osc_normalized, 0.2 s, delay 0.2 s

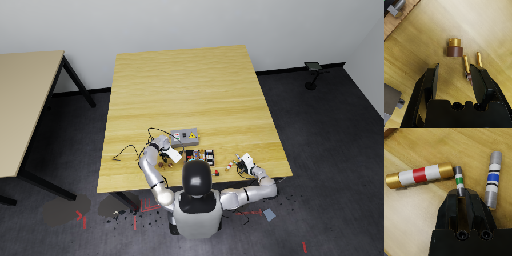R 265 -261 10, 60 50 -63, 64 -76 0, 9. L 284 154 59, -21 -7 -97, -69 71 10, 38. Camera -199 20 1181, 53 -1 -85, -3 -100 -1

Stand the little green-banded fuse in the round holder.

[-0.005, -0.004, 0.073, -0.004, 0.014, -0.005, 1.00, 0.000, 0.000, 0.000, 0.000, 0.000, 0.000, 0.05]
